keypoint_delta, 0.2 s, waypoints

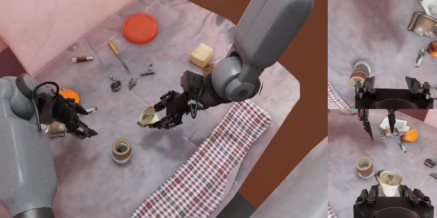R -34 867 403, -62 78 2, 1 -2 100, 45. L -207 866 390, 35 92 19, -47 0 88, 72. Camera 968, 0 89 45, 100 0 0

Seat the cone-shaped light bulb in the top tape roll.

R492504478476476544476479455 L500500499498499506502501498
